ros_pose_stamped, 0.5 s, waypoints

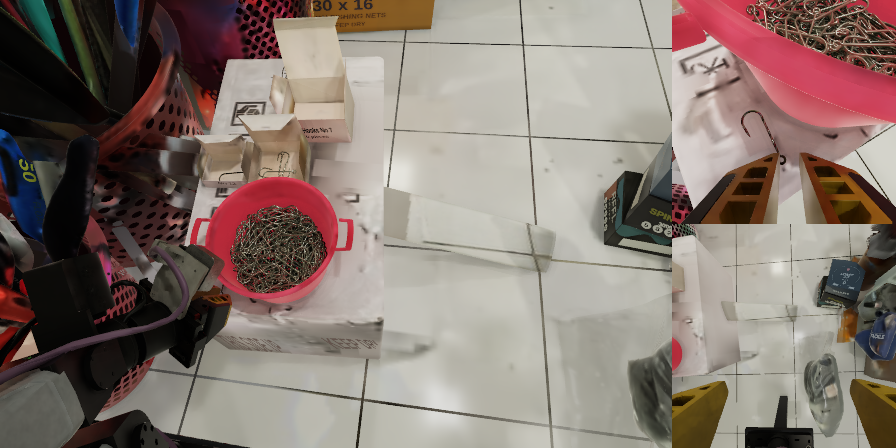R 273 -272 310, 46 1 -89, 1 -100 -1, 94. L 206 226 13, 62 -34 -70, -44 -89 4, 14. Camera 65 3 547, 45 14 -88, 15 -99 -8
right_pose: {position: {x: 0.2727, y: -0.2716, z: 0.3097}, orientation: {x: -0.971, y: -0.001, z: -0.237, w: 0.007}}
right_gripper: {position: 0.0944}
left_pose: {position: {x: 0.2057, y: 0.2256, z: 0.0130}, orientation: {x: 0.900, y: -0.204, z: 0.370, w: 0.105}}
left_gripper: {position: 0.0144}

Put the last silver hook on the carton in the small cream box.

right_pose: {position: {x: 0.2726, y: -0.2715, z: 0.3097}, orientation: {x: -0.972, y: -0.001, z: -0.237, w: 0.008}}
left_pose: {position: {x: 0.1985, y: 0.2286, z: -0.0024}, orientation: {x: 0.914, y: -0.189, z: 0.344, w: 0.100}}
left_gripper: {position: 0.0000}
